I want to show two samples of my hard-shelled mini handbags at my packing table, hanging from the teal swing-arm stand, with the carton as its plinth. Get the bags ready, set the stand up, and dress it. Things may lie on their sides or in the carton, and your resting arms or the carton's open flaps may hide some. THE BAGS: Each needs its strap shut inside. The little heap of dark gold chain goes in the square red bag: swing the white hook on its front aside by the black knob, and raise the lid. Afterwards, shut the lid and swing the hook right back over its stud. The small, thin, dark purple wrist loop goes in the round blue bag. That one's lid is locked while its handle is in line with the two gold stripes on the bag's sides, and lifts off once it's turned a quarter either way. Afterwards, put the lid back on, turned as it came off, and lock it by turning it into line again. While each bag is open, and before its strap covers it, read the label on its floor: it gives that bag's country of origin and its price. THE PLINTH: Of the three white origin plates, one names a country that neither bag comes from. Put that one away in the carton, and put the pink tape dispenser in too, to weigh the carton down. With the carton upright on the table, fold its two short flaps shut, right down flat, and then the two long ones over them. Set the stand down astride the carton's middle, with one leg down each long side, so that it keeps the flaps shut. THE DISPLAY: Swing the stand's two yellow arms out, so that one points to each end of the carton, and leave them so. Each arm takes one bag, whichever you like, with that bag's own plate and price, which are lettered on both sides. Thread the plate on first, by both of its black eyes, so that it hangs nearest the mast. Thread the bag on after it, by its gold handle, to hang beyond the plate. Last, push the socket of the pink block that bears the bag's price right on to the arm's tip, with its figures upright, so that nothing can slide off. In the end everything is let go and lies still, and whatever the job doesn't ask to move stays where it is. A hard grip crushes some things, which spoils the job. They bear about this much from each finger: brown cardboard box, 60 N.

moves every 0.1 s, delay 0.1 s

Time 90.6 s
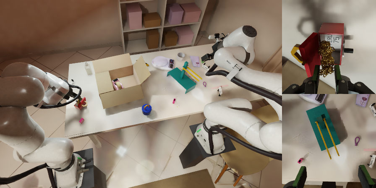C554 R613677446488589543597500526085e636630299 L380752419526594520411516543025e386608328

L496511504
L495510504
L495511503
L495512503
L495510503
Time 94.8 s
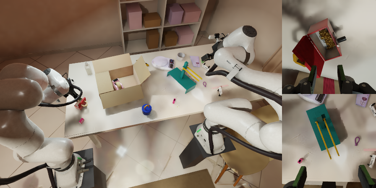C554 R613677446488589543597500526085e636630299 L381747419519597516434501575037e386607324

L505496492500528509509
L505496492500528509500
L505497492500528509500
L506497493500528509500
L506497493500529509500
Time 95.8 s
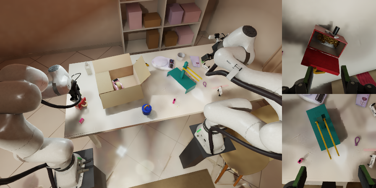C554 R613677446488589543597500526085e636630299 L384745414508599506498494600048e387606321

L506496494498529507500
L505496495498529507500
L504499498498524506500
L503503499498519505500
L503506500498516504500
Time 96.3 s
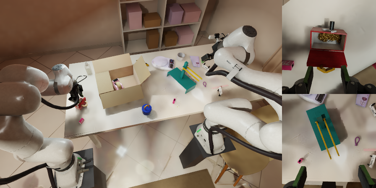C554 R613677446488589543597500526085e636630299 L386745412503600502531497595048e388606319

L502507501498513504500
L502507502499509503500
L501507503499505503500
L501506503499503503500
L501505504499502503500
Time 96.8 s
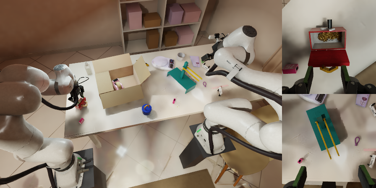C554 R613677446488589543597500526085e636630299 L386745411502600500542499591048e388606320

L501504504500502502500
L501504504
L501504504
L500503505
L499502504
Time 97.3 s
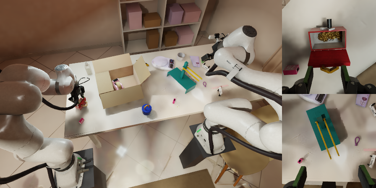C554 R613677446488589543597500526085e636630299 L387746411501600500544500590048e388606321

L499501504
L499500502
hold
hold
hold
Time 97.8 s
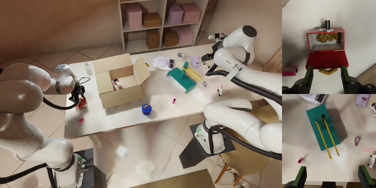C554 R613677446488589543597500526085e636630299 L387747412500600500544500590048e388606322

hold
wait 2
L500503498500498500500
L500506498500497500500
L500508498500497500500
L500509498
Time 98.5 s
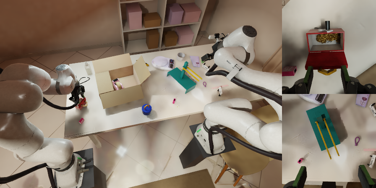C554 R613677446488589543597500526085e636630299 L386747412500600500542500591048e388606322

L500509498
L500509498
L500509499
L500507499
L500505499
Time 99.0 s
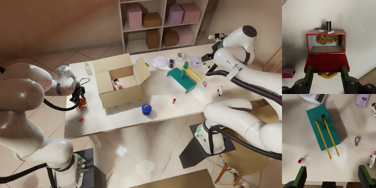C554 R613677446488589543597500526085e636630299 L386750412500600500541500591048e388607324

L501503499
L500503499
L500503499
L500503499
L500503499
L500503499
L500503499
L500503499
L500503499
L500503499
L500503499
L496502500
L492501502
L487501504
L484501506
L482503507
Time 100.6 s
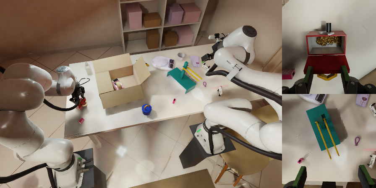C554 R613677446488589543597500526085e636630299 L385750413500600501540499592048e388607325

L481504507
L481507507
L481509507498502500500
L482513507498503500500
L484515506498503500500
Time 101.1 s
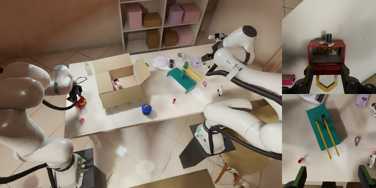C554 R613677446488589543597500526085e636630299 L380750415500600502538499592048e387608326

L486516506498503500500
L488513507499503499500
L491507507499503499500
L492505507
L494504507
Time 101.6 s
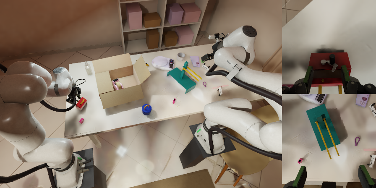C554 R613677446488589543597500526085e636630299 L376756415499600500538501592048e386610332

L495504507
L496502507
L496502507
L496503506
L497502506
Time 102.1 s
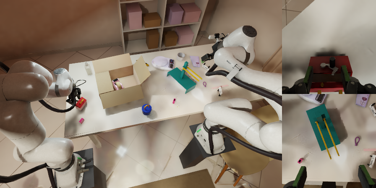C554 R613677446488589543597500526085e636630299 L375759416498600500539501592048e386611335

L498500505
L498498505
L499496505
L499495505
L499495505
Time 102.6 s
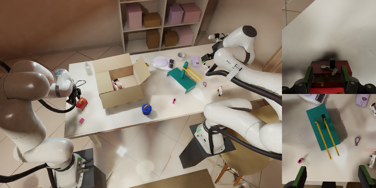C554 R613677446488589543597500526085e636630299 L374760416498600500539501592048e386612336

L499496504
L500497502
L501498500
L502499498
L503499498
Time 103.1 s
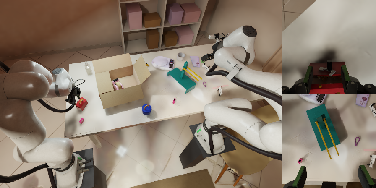C554 R613677446488589543597500526085e636630299 L373759418500600501540499591048e386612336

L502499498
hold
hold
hold
hold
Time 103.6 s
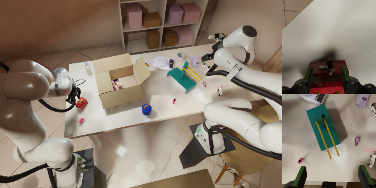C554 R613677446488589543597500526085e636630299 L374759417500600500541500591048e386611336

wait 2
L501486500
L501472500
L506462497
L512456494501499500500
L513469492
L512483490501498501500
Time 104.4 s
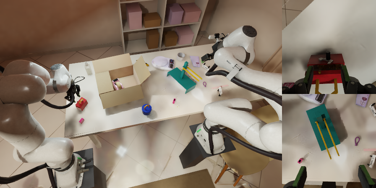C554 R613677446488589543597500526085e636630299 L375750418501600499541500591048e386609331

L510498489501497502500
L509506489500497502500
L509509491500497502500
L508508494501498502500
L505506496502498502500
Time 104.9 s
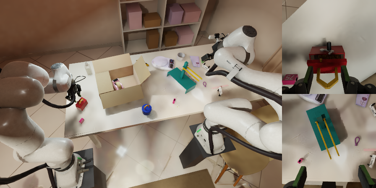C554 R613677446488589543597500526085e636630299 L379748415502600498540501592048e387608327

L503505498502498502500
L501504500502498502500
L501503501502498502500
L501503501502498502500
L501503501502498502500
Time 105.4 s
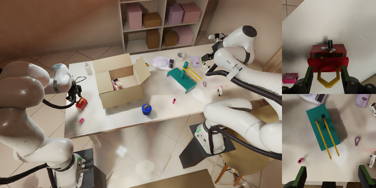C554 R613677446488589543597500526085e636630299 L380749415502600498540501592048e387608327

L501503501502499502500
L499502500
L498502500
L497501500
L497500500
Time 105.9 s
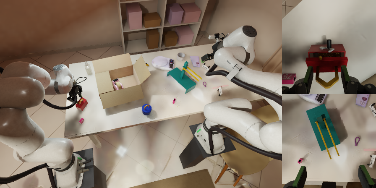C554 R613677446488589543597500526085e636630299 L380750415500600500538500592048e387608327

hold
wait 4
L499503501
L499506501
L498508501
L498511501
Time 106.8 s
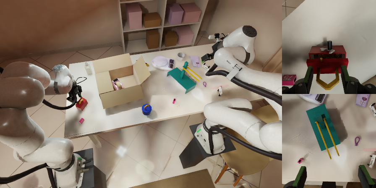C554 R613677446488589543597500526085e636630299 L380750415500600500538500592048e387608327

L499512501
L499512501
L499511501
L500508501
L500506501
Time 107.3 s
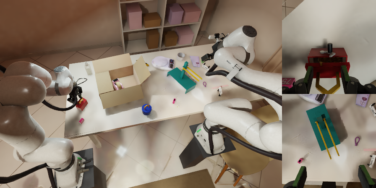C554 R613677446488589543597500526085e636630299 L379753415500600500538500592048e387609329

L500503501
L500502501
hold
hold
hold
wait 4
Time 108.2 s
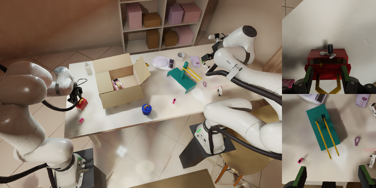C554 R613677446488589543597500526085e636630299 L379754415500600500538500592048e387609331

L498504502
L496507503
L496507503
L495508503
L495508503
L496508503
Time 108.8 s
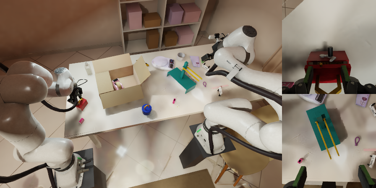C554 R613677446488589543597500526085e636630299 L379756415500600500539500592048e387610332

L496509502
L497510502
L498507502
L498504502
L498504501
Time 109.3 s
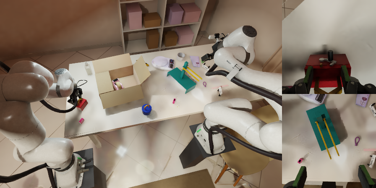C554 R613677446488589543597500526085e636630299 L378759416500600500539500592048e387611334

L498504501
L498504501
L498504501
L499504500
L499504500
L499504499
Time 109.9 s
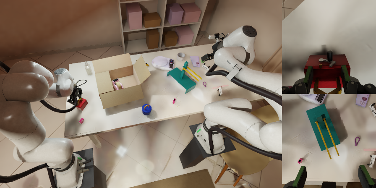C554 R613677446488589543597500526085e636630299 L378759416500600500539500592048e386611335

L499504499
L500504499
L500504499
L500504499
L495488504496500499490
L491471508492500497490
L489475509490500497483
L491482508492500497490
L494493505493500497492
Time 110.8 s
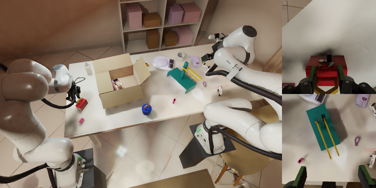C554 R613677446488589543597500526085e636630299 L375755418502600495538504592032e386611335

L498501501493500498500
L498504501493500498500
L498503502494500498500
L498500502495500498500
L499497501496500498500
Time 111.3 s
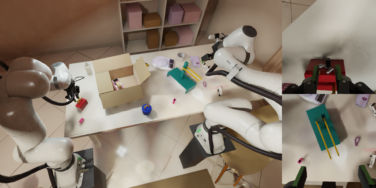C554 R613677446488589543597500526085e636630299 L373757420504599489538509592027e385613339

L500494499497500499500
L502492498
L502491497
L503490496
L503490496
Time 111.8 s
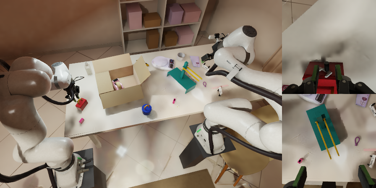C554 R613677446488589543597500526085e636630299 L372758421505599488538510592027e384614342

L502491497
L502492497
L502493497
L502495497
L501497498
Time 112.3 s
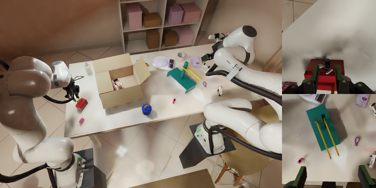C554 R613677446488589543597500526085e636630299 L372756420505599486538511592027e384614341

L501499497
L501501497
L501502497
L500502498
hold
